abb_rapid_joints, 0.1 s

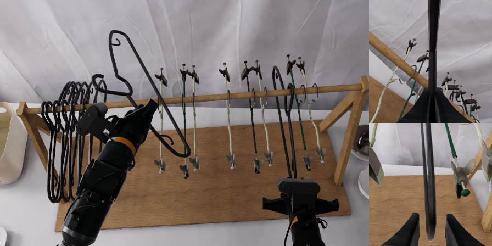R joints 24 85 -50 -88 28 101, 399 -169 239, 90 -1 -44, 1 -100 5, 25. L joints -22 88 -99 20 42 -76, 451 184 446, 92 -7 -39, 27 -62 74, 3. Camera 10 -1 1075, 55 12 -83, 10 -99 -8
T_ROB_R: MoveAbsJ [24.0,84.8,-49.8,-87.5,28.0,100.6], vmax, fine, tool0;
T_ROB_R: g_MoveTo 25.1;
T_ROB_L: MoveAbsJ [-21.9,87.6,-99.4,19.8,41.8,-76.0], vmax, fine, tool0;
T_ROB_L: g_MoveTo 3.5;

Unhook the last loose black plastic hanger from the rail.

T_ROB_R: MoveAbsJ [23.6,87.0,-51.0,-90.6,28.1,103.1], vmax, fine, tool0;
T_ROB_R: g_MoveTo 17.4;
T_ROB_L: g_MoveTo 0.0;
